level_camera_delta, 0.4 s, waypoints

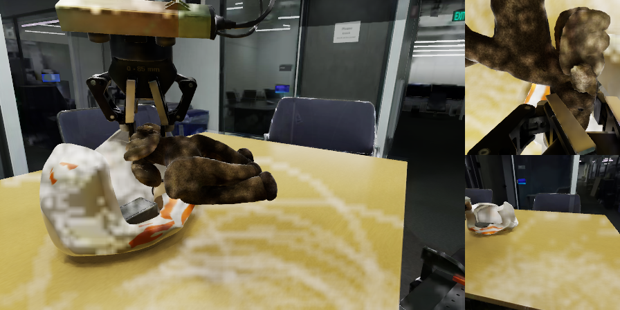R -117 89 401, -3 98 18, -98 0 -18, 33. Camera 275, 1 26 97, 100 -3 0

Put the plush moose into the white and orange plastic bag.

R459444631518534503467
